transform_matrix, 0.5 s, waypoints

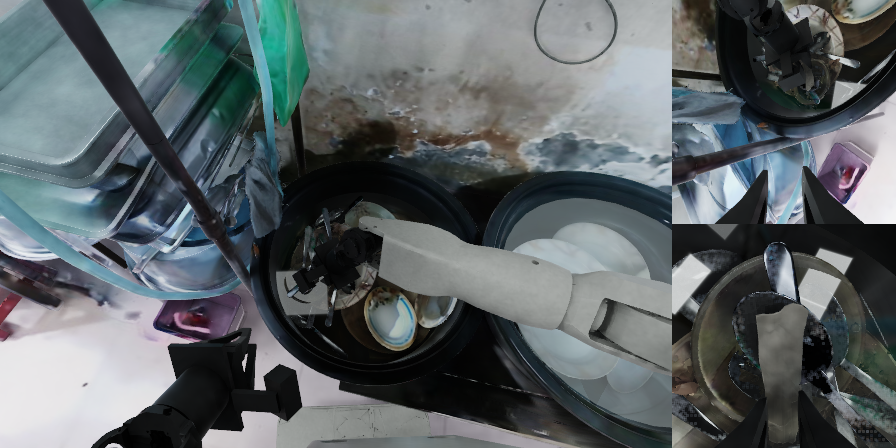R 448 82 770, 3 42 -91, 84 48 25, 18. L 251 174 1054, 66 -25 -71, -75 -11 -66, 21. Base. Head -3 60. Camera 166 58 1511, 49 -2 -87, -3 -100 0
right matrix: -0.544 0.839 0.031 0.448 0.769 0.483 0.420 0.082 0.337 0.252 -0.907 0.770; gripper: 0.018
left matrix: -0.082 -0.746 0.661 0.251 -0.962 -0.113 -0.248 0.174 0.260 -0.656 -0.709 1.054; gripper: 0.021
base: 0.000 0.000 0.000
head: -0.050 1.049

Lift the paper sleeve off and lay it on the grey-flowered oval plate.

right matrix: -0.558 0.830 0.008 0.434 0.757 0.505 0.415 0.082 0.340 0.237 -0.910 0.803; gripper: 0.013
left gripper: 0.022
head: -0.048 1.049
